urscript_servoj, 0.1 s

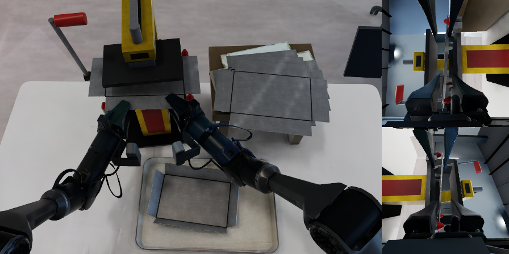R joints 41 114 -66 -5 -46 -85, 416 79 238, 70 71 4, -1 -5 100, 26. L joints -12 92 -29 10 -62 86, 402 190 229, 94 -34 4, 5 1 -100, 26. Camera -3 2 878, 49 4 -87, 3 -100 -3
servoj([0.7187, 1.9938, -1.1600, -0.0905, -0.7972, -1.4894]) # right
rq_move(189) # right
servoj([-0.2120, 1.6087, -0.5099, 0.1708, -1.0751, 1.5079]) # left
rq_move(189) # left

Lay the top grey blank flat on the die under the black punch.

servoj([0.7246, 1.9977, -1.1372, -0.0818, -0.7903, -1.5222]) # right
rq_move(184) # right
servoj([-0.2196, 1.6045, -0.4858, 0.1619, -1.0744, 1.4986]) # left
rq_move(182) # left
